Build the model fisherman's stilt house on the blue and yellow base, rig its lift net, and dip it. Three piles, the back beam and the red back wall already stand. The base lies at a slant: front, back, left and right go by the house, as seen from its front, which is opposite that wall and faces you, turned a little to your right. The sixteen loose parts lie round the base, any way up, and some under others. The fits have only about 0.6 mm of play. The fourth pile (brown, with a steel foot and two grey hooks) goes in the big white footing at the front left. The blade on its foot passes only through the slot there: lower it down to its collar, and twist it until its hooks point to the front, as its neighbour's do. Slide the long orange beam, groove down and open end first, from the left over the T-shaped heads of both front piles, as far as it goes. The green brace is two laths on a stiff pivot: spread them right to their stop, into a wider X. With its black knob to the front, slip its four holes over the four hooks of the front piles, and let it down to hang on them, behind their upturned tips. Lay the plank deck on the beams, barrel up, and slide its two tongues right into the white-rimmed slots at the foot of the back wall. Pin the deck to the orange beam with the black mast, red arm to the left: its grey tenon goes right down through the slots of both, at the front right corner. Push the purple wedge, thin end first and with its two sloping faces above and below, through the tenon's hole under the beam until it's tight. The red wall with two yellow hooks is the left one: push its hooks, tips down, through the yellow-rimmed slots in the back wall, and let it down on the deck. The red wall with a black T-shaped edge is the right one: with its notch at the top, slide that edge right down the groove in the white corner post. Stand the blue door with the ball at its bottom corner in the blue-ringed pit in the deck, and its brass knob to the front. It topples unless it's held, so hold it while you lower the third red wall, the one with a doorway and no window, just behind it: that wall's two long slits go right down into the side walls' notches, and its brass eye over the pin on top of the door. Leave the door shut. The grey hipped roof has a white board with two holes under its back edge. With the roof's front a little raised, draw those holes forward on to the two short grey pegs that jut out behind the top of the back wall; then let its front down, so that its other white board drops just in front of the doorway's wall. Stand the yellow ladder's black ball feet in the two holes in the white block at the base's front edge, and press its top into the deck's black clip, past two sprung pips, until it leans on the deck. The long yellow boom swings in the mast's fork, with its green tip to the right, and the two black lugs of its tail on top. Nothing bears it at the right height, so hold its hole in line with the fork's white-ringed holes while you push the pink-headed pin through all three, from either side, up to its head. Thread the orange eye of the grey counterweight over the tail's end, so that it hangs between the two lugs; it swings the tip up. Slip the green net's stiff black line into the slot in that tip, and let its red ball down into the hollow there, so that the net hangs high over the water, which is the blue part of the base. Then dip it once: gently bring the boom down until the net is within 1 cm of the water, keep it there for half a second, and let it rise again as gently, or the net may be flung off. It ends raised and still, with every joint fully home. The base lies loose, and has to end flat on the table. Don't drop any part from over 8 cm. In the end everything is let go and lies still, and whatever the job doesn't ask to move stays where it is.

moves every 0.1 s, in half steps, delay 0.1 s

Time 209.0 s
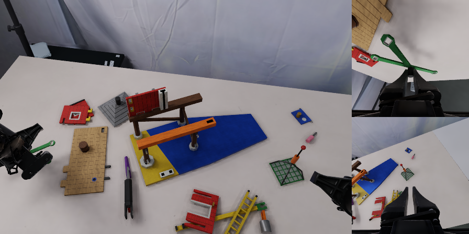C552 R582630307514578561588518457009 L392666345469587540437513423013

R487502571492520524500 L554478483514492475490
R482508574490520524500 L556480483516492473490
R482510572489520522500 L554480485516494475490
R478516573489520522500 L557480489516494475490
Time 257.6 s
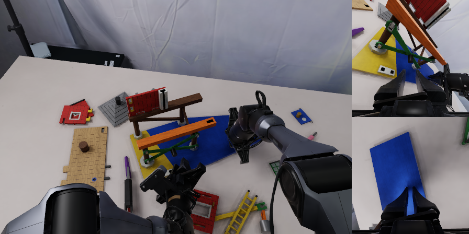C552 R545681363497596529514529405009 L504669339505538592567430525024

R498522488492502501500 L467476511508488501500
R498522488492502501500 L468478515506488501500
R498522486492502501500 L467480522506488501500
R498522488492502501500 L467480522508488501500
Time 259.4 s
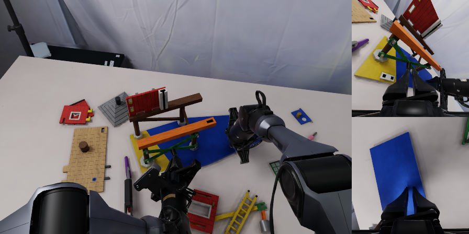C552 R545681363497596529514529405009 L500662339502533594567430524006

R500522488492502501500 L522412523523536527500
R498522488492502501500 L521414529525536530500
R498522486492502501500 L515420532528534534500
R498522486492502501500 L513426532528532534500
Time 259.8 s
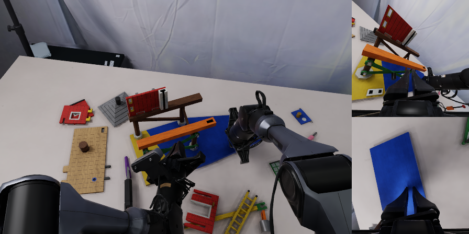C552 R545681363497596529514529405009 L502647343515523596578437503005

R498522488492502501500 L509432531528530536500
R498522488492502501500 L507436531529528538500
R498522488492502501500 L503440530529526538500
R498522488492502501500 L501444528531524537500
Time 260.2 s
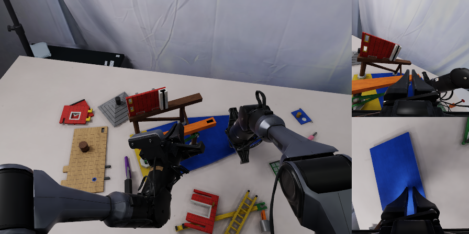C552 R545681363497596529514529405009 L502637348524512596586450485005

R498522488492502501500 L498450525531522539500
R498522488492502501500 L496454523531520539500
R498522488492502501500 L493460521529518542500
R498522488492502501500 L493462519529516542500
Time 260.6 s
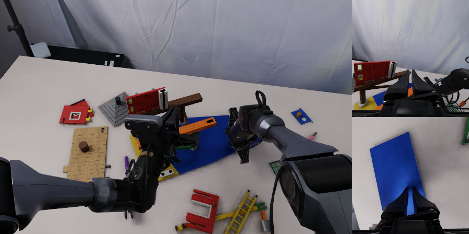C552 R545681363497596529514529405009 L500626354534501594591475467005

R498522488492502501500 L491468518529516542500
R498522488492502501500 L490472516529514542500
R500522488492502501500 L488478514528514544500
R500522488492502501500 L488480514528512544500
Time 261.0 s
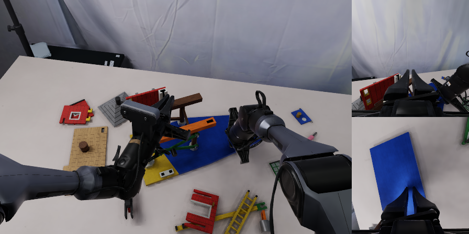C552 R545681363497596529514529405009 L497620358541494591591500459005

R498522488492502501500 L486484512528512544500
R498522486492502501500 L486488511528512544500
R498522488492502501500 L485494509526512544500
R498522488492502501500 L485498507526510544500
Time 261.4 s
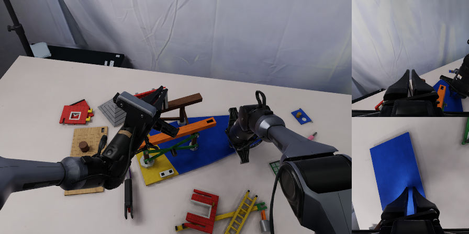C552 R545681363497596529514529405009 L494617361548490587586527456005

R498522488492502501500 L483502505526510546500
R498522488492502501500 L482506503526510546500
R498522488492502501500 L480510503524510547500
R498522488492502501500 L480514501524510545500
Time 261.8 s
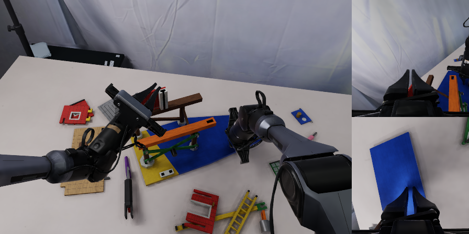C552 R545681363497596529514529405009 L490617362553489584576550458005

R498522488492502501500 L480518501522510547500
R498522488492502501500 L480522499522510547500
R498522488492502501500 L479526497522510547500
R498522488492502501500 L477530496522510547500
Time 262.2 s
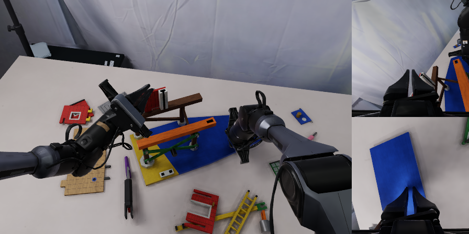C552 R545681363497596529514529405009 L485619363560493579557574464005

R498522488492502501500 L476534492520510547500
R498522488492502501500 L476538492518512548500
R498522488492502501500 L474542490518512548500
R498522488492502501500 L474546488518512546500
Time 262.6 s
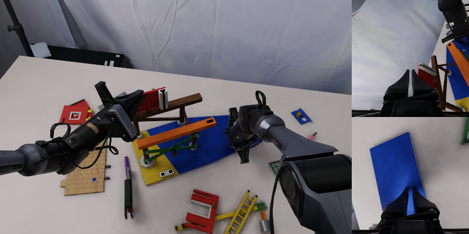C552 R545681363497596529514529405009 L481623362565498576538587470005

R500522488492502501500 L473550484518514548500
R500522488492502501500 L472550480516516548500
R498522488492502501500 L474554476516518546500
R498522488492502501500 L473558474514518546500
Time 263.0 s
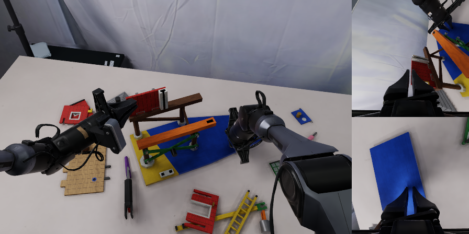C552 R545681363497596529514529405009 L476630360570507571513596477005

R498522488492502501500 L475562470514520546500
R498522488492502501500 L474564466513524544500
R498522488492502501500 L475566460511526543500
R498522488492502501500 L478568453511528543500
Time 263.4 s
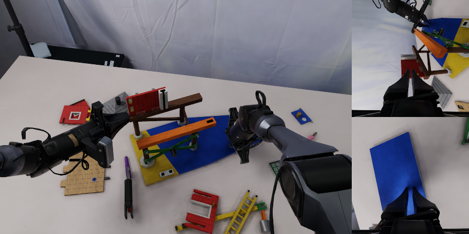C552 R545681363497596529514529405009 L470640355575521563484598486005

R498522488492502501500 L485568448509530539500
R498522488492502501500 L489564447508530535500
R498522488492502501500 L493552461504524526500
R498522488492502501500 L504544465503522520500
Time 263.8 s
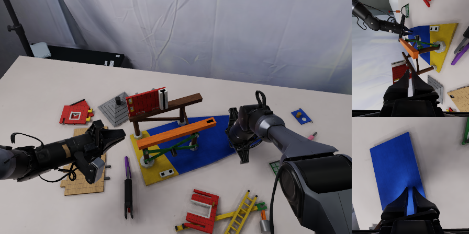C552 R545681363497596529514529405009 L467649347578532553464593497005

R500522488492502501500 L513540469501518516500
R500522488492502501500 L516538473500518514500
R498522488492502501500 L511530480498512511500
R498522486492502501500 L514524489497508509500
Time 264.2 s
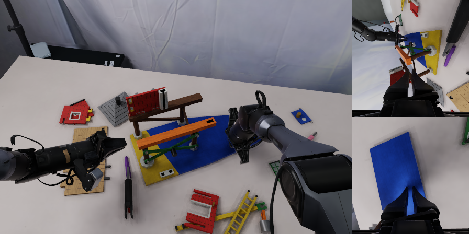C552 R545681363497596529514529405009 L468653343580537547457590503005

R498522486492502501500 L518520497497504505500
R498522488492502501500 L520518501497502505500
R498522488492502501500 L519514507
R498522488492502501500 L518512511
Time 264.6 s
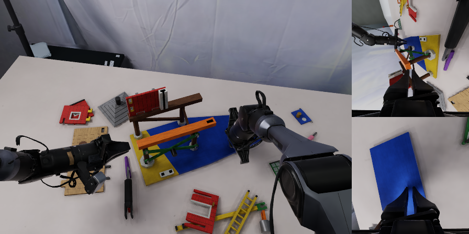C552 R545681363497596529514529405009 L470654341581538544456590503005

R498522488492502501500 L518510513
R498522488492502501500 L514510512
R498522488492502501500 L508510511
R500522488492502501500 L503510508
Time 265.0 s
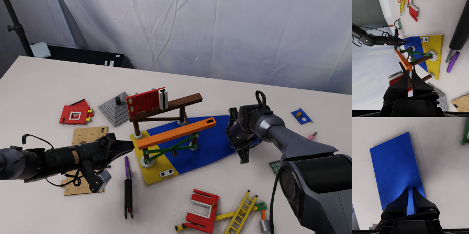C552 R545681363497596529514529405009 L472654342581538544456590503005

R500522488492502501500 L503512508
R498522488492502501500 L503512508
R498524486492502501500 L503510506
R498522486492502501500 L501508504
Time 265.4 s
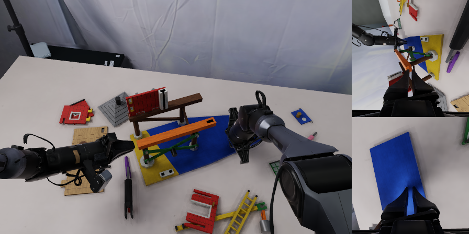C552 R545681363497596529514529405009 L473655342581539544455589503005

R498522488492502501500 L500504502
R498522488492502501500
R498522488492502501500
R498522488492502501500
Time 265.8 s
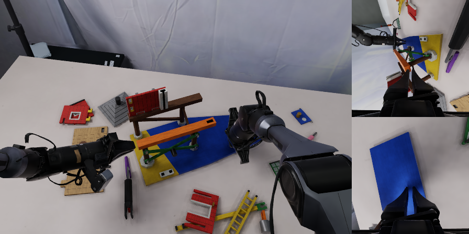C552 R545681363497596529514529405009 L473656343580540544454589502005

R498522488492502501500
R498522488492502501500
R498522488492502501500
R500522488492502501500 L507500503
R500522488492502501500 L511498506499502496500
R498522488492502501500 L509498505
R498522486492502501500 L511498504
R498522488492502501500 L513496504
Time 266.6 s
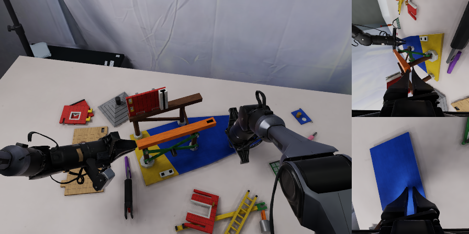C552 R545681363497596529514529405009 L474656344581540544455589502005

R498522488492502501500 L517496505
R498522488492502501500 L517496505
R498522488492502501500 L513496504
R498522488492502501500 L510496500
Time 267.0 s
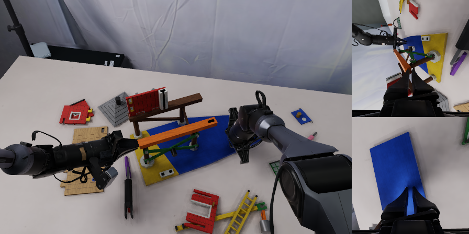C552 R545681363497596529514529405009 L475656344581539544455589502005

R498522488492502501500 L510496498
R500522488492502501500 L510496498
R498522488492502501500 L510496498
R498522488492502501500 L510496498
R498522486492502501500 L510496498
R498522488492502501500 L510496498
R498522488492502501500 L510496498
R498522488492502501500 L510496498
R500522488492502501500 L510496498
R500522488492502501500 L510496498
R498522488492502501500 L510496498
R498522486492502501500 L499496496500500500500
R498522486492502501500 L489496494
R498522488492502501500 L484496490
R498522488492502501500 L480496489
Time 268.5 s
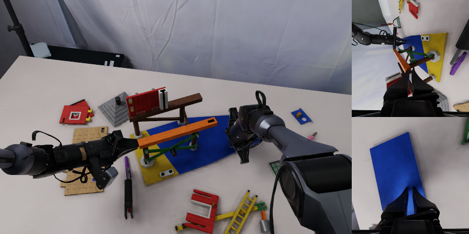C552 R545681363497596529514529405009 L475656345580540544455589502005

R498522488492502501500 L478496487
R498522486492502501500 L480494487
R498522488492502501500 L481492485
R498522488492502501500 L481492485
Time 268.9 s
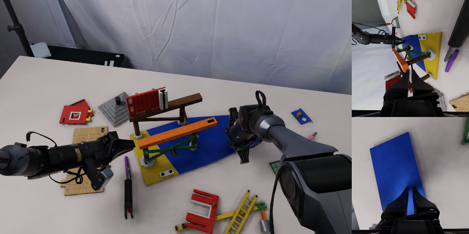C552 R545681363497596529514529405009 L472657344580540544454589501005

R500522488492502501500 L488492486
R500522488492502501500 L494492489
R498522488492502501500 L496492490
R498522486492502501500 L498492490
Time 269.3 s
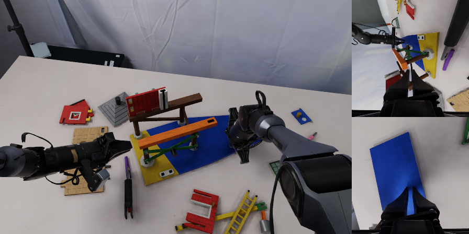C552 R545681363497596529514529405009 L470657343580540544454589502005

R498522486492502501500 L498492490
R498522488492502501500 L498492490
R498522488492502501500 L499494494
R498522488492502501500 L499496496
R498522488492502501500
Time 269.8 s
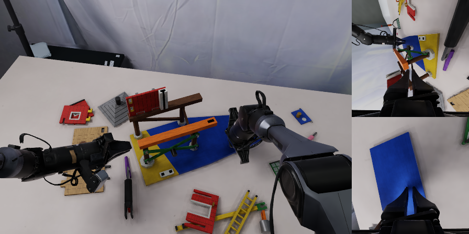C552 R545681363497596529514529405009 L470656342581539544455589502005

R498522488492502501500
R500522488492502501500
R500522488492502501500
R498522488492502501500
R498522488492502501500
R498522488492502501500 L484504503494494499540
